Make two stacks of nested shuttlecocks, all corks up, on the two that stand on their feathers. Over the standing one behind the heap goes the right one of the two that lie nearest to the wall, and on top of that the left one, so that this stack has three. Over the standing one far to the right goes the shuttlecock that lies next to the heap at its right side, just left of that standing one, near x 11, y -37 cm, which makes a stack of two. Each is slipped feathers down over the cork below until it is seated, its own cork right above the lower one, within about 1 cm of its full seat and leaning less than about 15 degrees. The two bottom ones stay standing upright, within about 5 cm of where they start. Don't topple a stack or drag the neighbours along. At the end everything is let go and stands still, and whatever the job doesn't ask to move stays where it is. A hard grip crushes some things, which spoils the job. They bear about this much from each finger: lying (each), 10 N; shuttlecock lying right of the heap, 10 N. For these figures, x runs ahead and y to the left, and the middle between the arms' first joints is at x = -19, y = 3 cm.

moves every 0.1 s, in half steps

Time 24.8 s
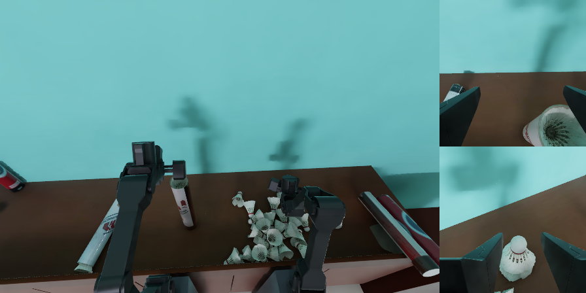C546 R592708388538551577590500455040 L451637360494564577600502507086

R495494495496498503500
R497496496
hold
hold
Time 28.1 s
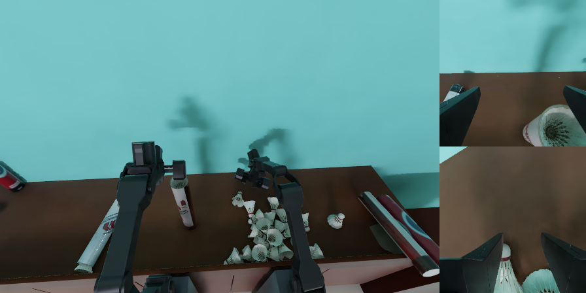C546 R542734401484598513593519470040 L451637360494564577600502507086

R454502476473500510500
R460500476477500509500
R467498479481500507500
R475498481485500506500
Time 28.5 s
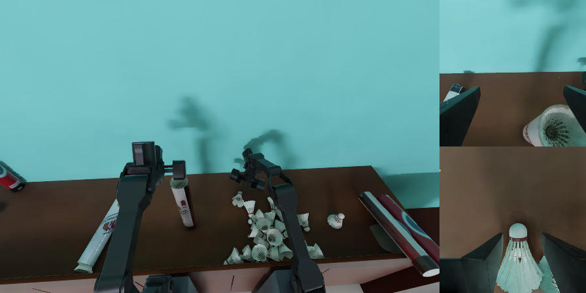C546 R534734397479598499592520466040 L451637360494564577600502507086

R482498486488500504500
R489498492492500503500
R493498497
hold
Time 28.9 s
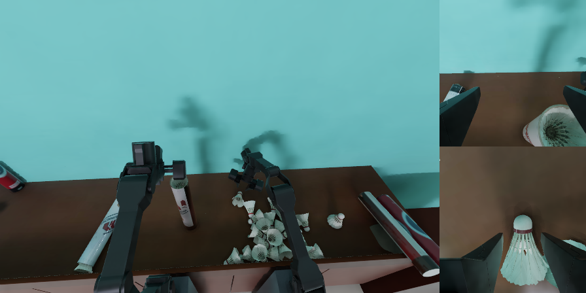C546 R533734395477597494592520465040 L451637360494564577600502507086

hold
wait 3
R500510498496498503500
R499518496493498507500
R499522496493498509500
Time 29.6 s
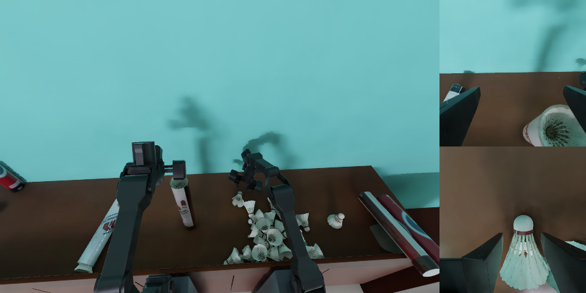C546 R532735395475597492591521465040 L451637360494564577600502507086

R498518500495498507500
R498516500495498507500
R497516496495498505500
R500514498495498505500
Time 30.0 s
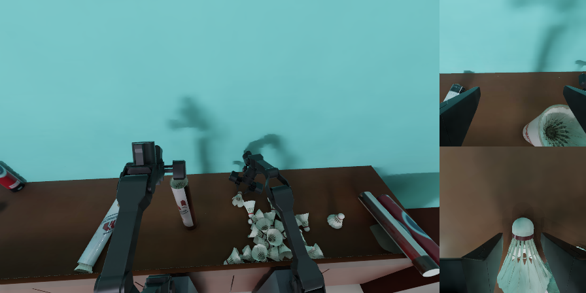C546 R532739395470595488591524465040 L451637360494564577600502507086

R500514498495498505500
R500510498497498505500
R500508498
R498508500
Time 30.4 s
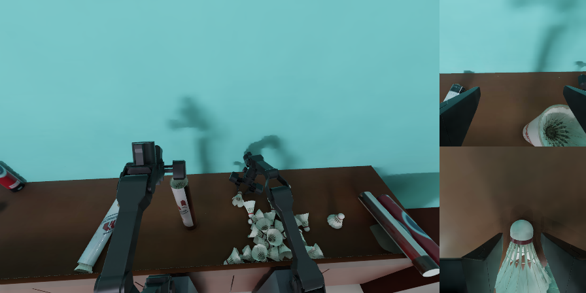C546 R532741394468594486590526465040 L451637360494564577600502507086

R498508500
R498510498
R498510498498500502500
R496510499
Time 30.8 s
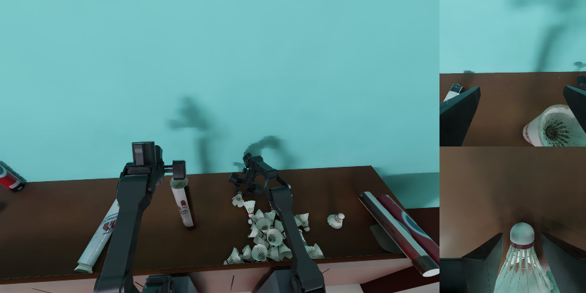C546 R531743394467593485590526465040 L451637360494564577600502507086

R498508500
R498508500
R498510498
R500508498
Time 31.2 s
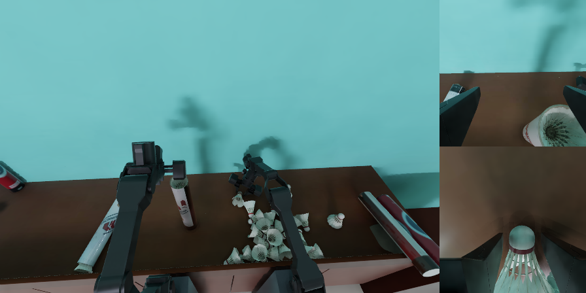C546 R531745394467593485590526465040 L451637360494564577600502507086

R498506498498500500483
R500506498498500500483
R500502500500500500495
hold
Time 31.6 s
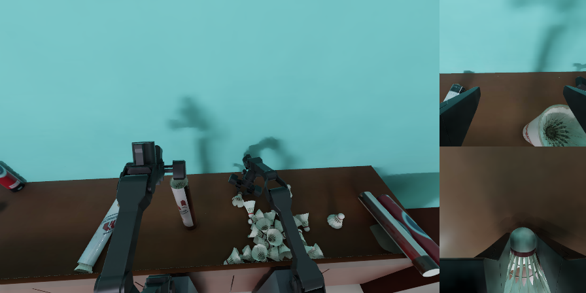C546 R530745394467593484590526465025 L451637360494564577600502507086

hold
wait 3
R498488502504498499500
R494478503510496497500
R493472505514496496500
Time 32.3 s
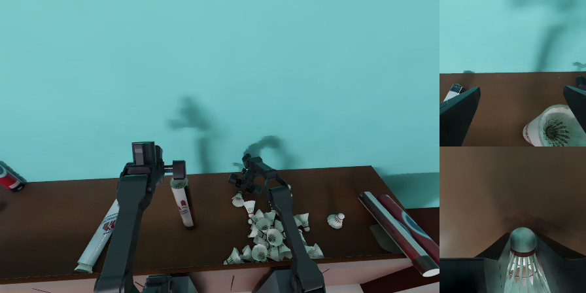C546 R530743394468594488591526468025 L451637360494564577600502507086

R493470507514496498500
R493472505514496498500
R495478505512498498500
R493478505519494495500
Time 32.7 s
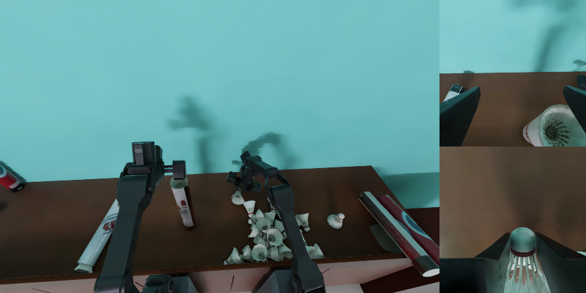C546 R529738395470595495592528472025 L451637360494564577600502507086

R495474507531492491500
R495472507539490490500
R493472507539488490500
R495472507537490491500
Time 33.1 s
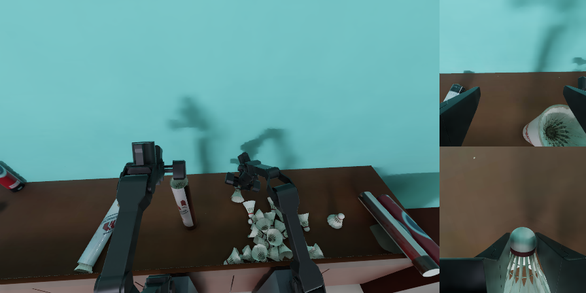C546 R528733397476595518596527487025 L451637360494564577600502507086

R495472507537490491500
R493472507537490492500
R495472507537490492500
R495472507537490491500
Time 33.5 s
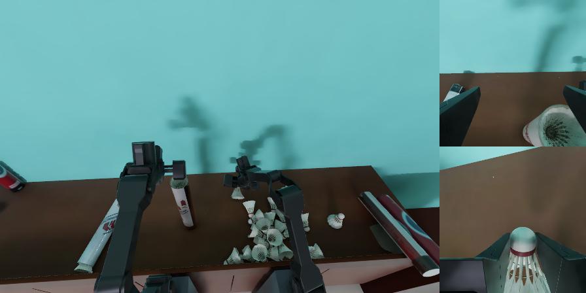C546 R526727398479589540597523501025 L451637360494564577600502507086

R493470507539490490500
R495474505535490491500
R495476505531492493500
R497486505516496496500
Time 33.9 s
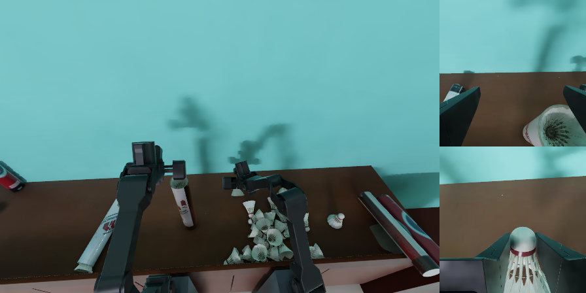C546 R525722400480580557598516511025 L451637360494564577600502507086

R498494500
R500496502
hold
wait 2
R505496505502500502500
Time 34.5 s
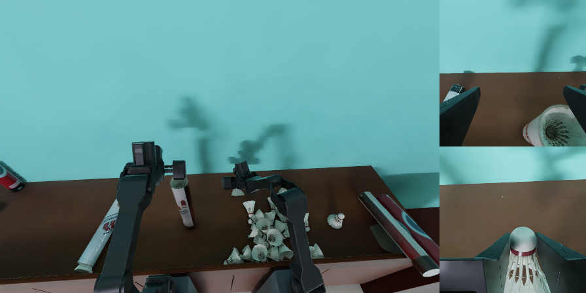C546 R525722400481579558598515512025 L451637360494564577600502507086

R522494511507500503500
R547490519513502506500
R573482530517504508500
R591476531524504509500
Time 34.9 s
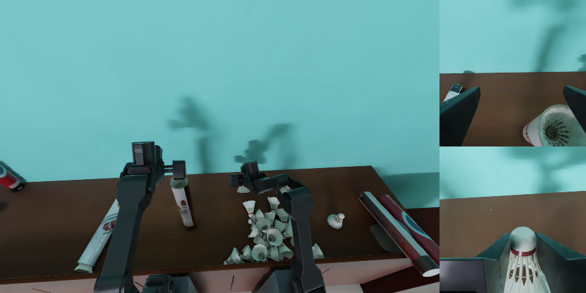C546 R534720404479574564598518512025 L451637360494564577600502507086

R609466528529504508500
R622460520533504505500
R633454511536506501500
R635448498538506496500
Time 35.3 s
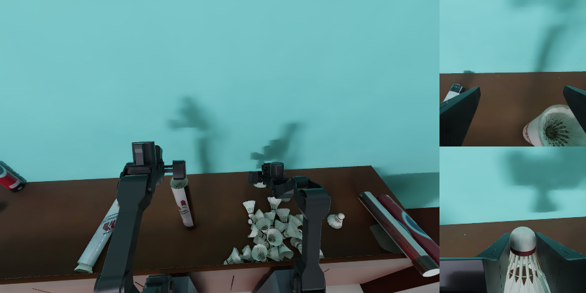C546 R557712408479556580597519512025 L451637360494564577600502507086

R631444485540506494500
R623446474537506491500
R608448464534506487500
R593450462530506485500
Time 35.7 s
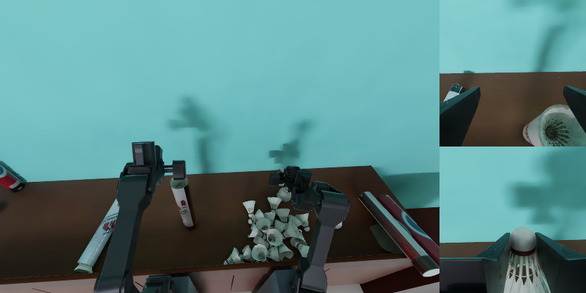C546 R582700405485534593599511512025 L451637360494564577600502507086

R573460463524506486500
R552470468519504489500
R531484479511502492500
R513494492
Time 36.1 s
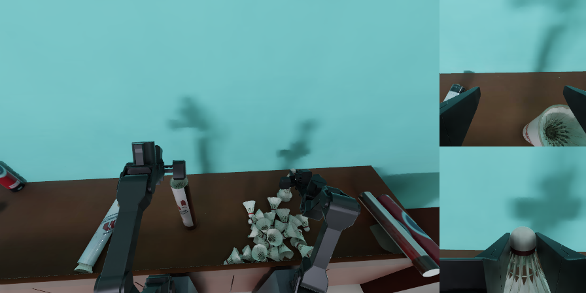C546 R594693399490522597600501510025 L451637360494564577600502507086

hold
hold
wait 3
R498514498
R500524498
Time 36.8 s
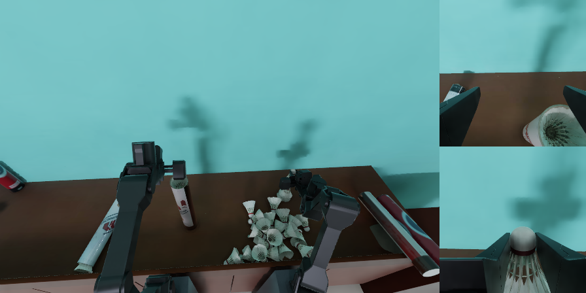C546 R594695398490522597600501510025 L451637360494564577600502507086

R500530498
R500530500
R500528500
R500526500
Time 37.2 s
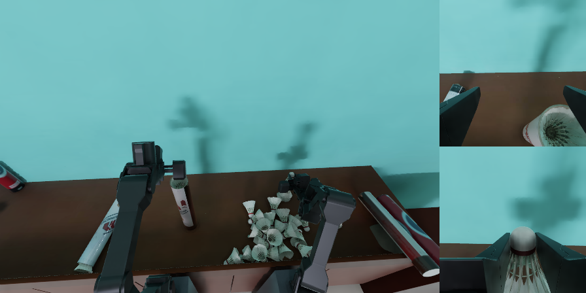C546 R594701398490522597600501510025 L451637360494564577600502507086

R500524500
R502514502
R502512500
R502514498
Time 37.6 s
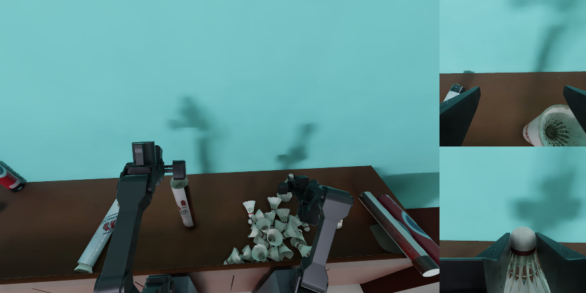C546 R594704398490522597600501510025 L451637360494564577600502507086

R499518496
R500516498
R500512498
R500512498
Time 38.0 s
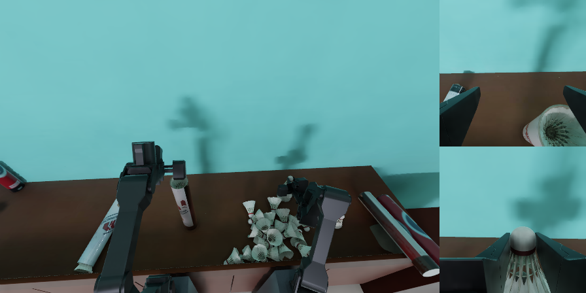C546 R594707397490522597600501510025 L451637360494564577600502507086

R500512498
R502510498
R502508500
R500508500
